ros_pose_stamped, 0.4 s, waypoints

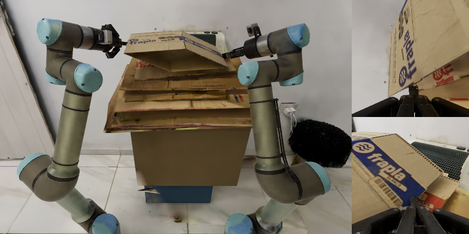R 381 -228 889, 67 60 -44, 67 -74 0, 0. L 365 202 943, 77 -54 -34, -41 -1 -91, 0. Camera -564 1 1213, 83 -1 -56, -1 -100 1
right_pose: {position: {x: 0.3815, y: -0.2283, z: 0.8890}, orientation: {x: -0.791, y: -0.305, z: -0.495, w: 0.189}}
right_gripper: {position: 0.0003}
left_pose: {position: {x: 0.3648, y: 0.2022, z: 0.9426}, orientation: {x: -0.464, y: 0.674, z: -0.540, w: 0.197}}
left_gripper: {position: 0.0002}

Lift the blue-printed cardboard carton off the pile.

right_pose: {position: {x: 0.3817, y: -0.2280, z: 0.8889}, orientation: {x: -0.791, y: -0.305, z: -0.495, w: 0.189}}
right_gripper: {position: 0.0000}
left_pose: {position: {x: 0.3672, y: 0.1917, z: 0.9560}, orientation: {x: -0.446, y: 0.676, z: -0.551, w: 0.200}}
